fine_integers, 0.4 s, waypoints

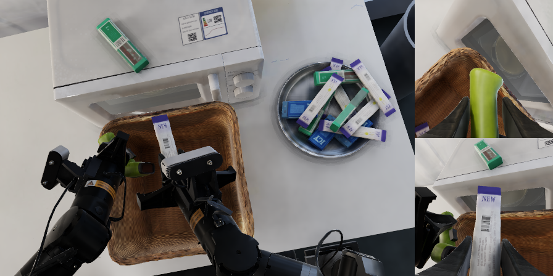R 263 -2 307, 77 39 -51, 16 -89 -43, 29. L 309 116 257, 67 -3 -74, 57 -62 54, 31. Camera 158 -104 889, 22 6 -97, -16 -98 -10
26267,-160,30728,-23869,670,-11892,2864,30915,11574,25663,23920,11421,9091,3115

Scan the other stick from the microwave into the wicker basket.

24289,-506,30137,-24124,866,-12211,2488,30925,11535,25613,23951,11430,9018,0
